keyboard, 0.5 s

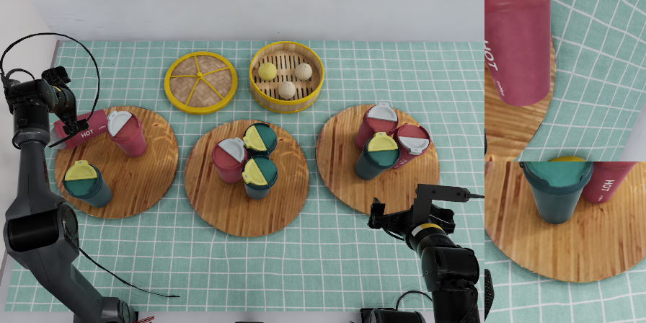R 322 747 217, 11 74 66, 99 -5 -11, 99. L -423 774 490, -11 86 49, -33 -50 80, 99. Camera 969, -1 92 39, 100 1 0

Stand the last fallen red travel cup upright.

L> a19 f35 s10 k8 q4
